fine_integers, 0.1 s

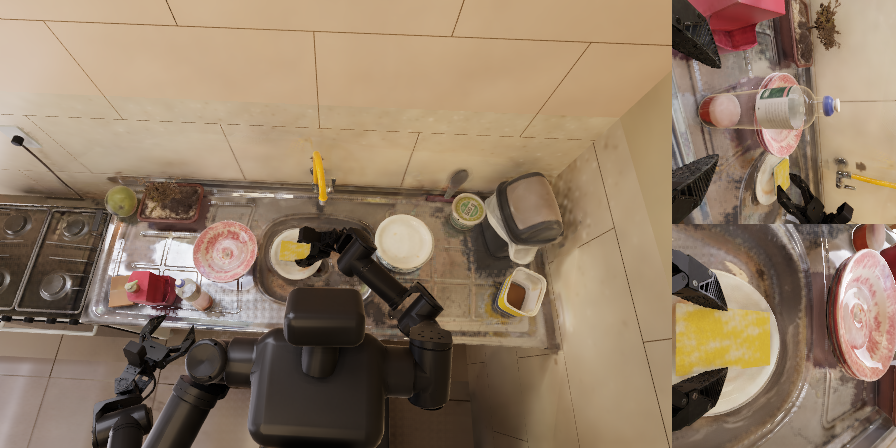R 410 133 -5, 5 68 -74, 100 -4 3, 65. L 139 458 118, 87 -27 -42, -29 -96 1, 94. Camera -27 -31 1337, 38 2 -92, 5 -100 0
41026,13337,-462,-18257,-17758,-7428,6490,13909,45819,11773,24910,-3586,15879,9433

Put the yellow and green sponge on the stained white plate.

41200,13319,-328,-18265,-17756,-7475,2404,13892,45821,11784,24916,-3579,15870,9456
